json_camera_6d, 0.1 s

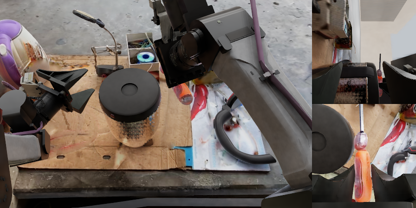R 43 -58 590, -23 3 97, 91 -34 23, 30. L -196 -61 693, 47 -72 51, -3 -58 -81, 79. Camera 705, -1 -58 -81
{"right": {"position": [0.043, -0.058, 0.590], "rotation": [-0.337, -0.940, -0.056, 0.913, -0.340, 0.226], "gripper": 0.030}, "left": {"position": [-0.196, -0.061, 0.693], "rotation": [-0.880, -0.372, 0.295, -0.025, -0.585, -0.811], "gripper": 0.079}}

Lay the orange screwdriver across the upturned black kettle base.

{"right": {"position": [0.020, -0.076, 0.567], "rotation": [-0.341, -0.928, -0.148, 0.907, -0.367, 0.209], "gripper": 0.000}, "left": {"position": [-0.196, -0.061, 0.693], "rotation": [-0.880, -0.372, 0.294, -0.024, -0.585, -0.811], "gripper": 0.078}}
